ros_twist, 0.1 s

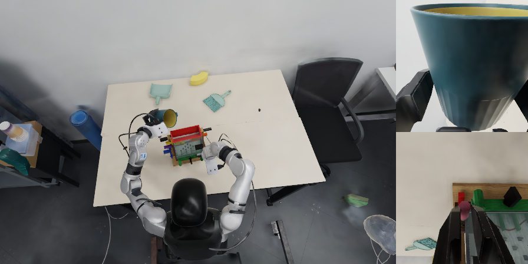R 315 -70 114, 24 5 -97, -22 98 0, 11. L 436 133 306, 84 -45 -29, -46 -33 -82, 79. Camera -85 -32 1110, 48 0 -88, -3 -100 -2

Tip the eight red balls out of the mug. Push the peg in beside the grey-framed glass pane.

right_twist: {linear: {x: 0.000, y: 0.000, z: 0.000}, angular: {x: 0.00, y: 0.00, z: 0.00}}
right_gripper: {position: 0.000}
left_twist: {linear: {x: 0.000, y: 0.000, z: 0.000}, angular: {x: 0.00, y: 0.00, z: 0.00}}
left_gripper: {position: 0.038}
